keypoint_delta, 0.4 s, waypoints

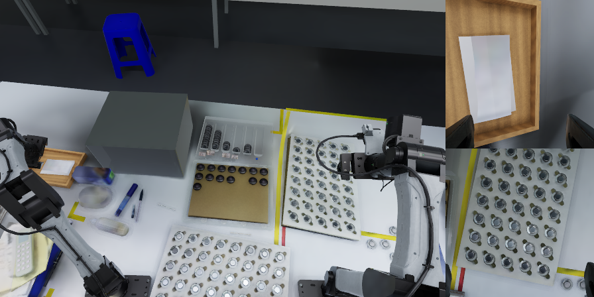R 364 638 372, -1 89 45, 100 1 -1, 98. L -707 806 550, -21 86 46, 14 -44 89, 68. Camera 943, -2 82 57, 100 2 0

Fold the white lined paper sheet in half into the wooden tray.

R500500500 L500501501501499504500503496
